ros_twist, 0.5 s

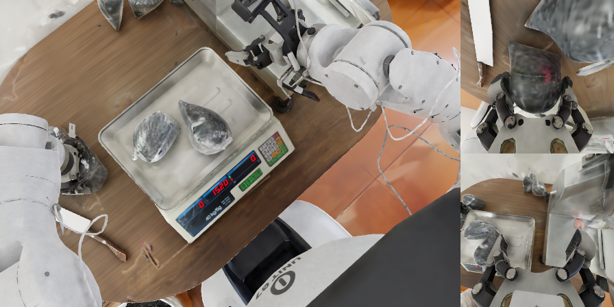R 457 -243 297, 82 12 -56, 17 -99 3, 120. L 533 191 62, -1 1 -100, 79 -61 -2, 92. Camera 225 -1 875, 14 -12 -98, -65 -76 0

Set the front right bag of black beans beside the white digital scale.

right_twist: {linear: {x: 0.000, y: 0.000, z: 0.000}, angular: {x: 0.00, y: 0.00, z: 0.00}}
right_gripper: {position: 0.120}
left_twist: {linear: {x: 0.003, y: -0.003, z: -0.021}, angular: {x: -0.01, y: -0.01, z: 0.00}}
left_gripper: {position: 0.115}
